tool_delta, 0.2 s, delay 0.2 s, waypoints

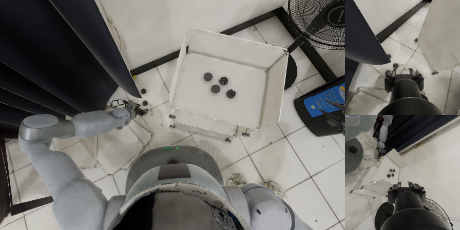R 431 467 139, -54 45 72, 6 -82 56, 30. L -189 1118 331, 25 86 44, 88 -1 -48, 53. Camera 1243, 0 97 24, 100 0 0

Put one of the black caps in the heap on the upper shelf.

R500500500500500500501 L485455580502500499499
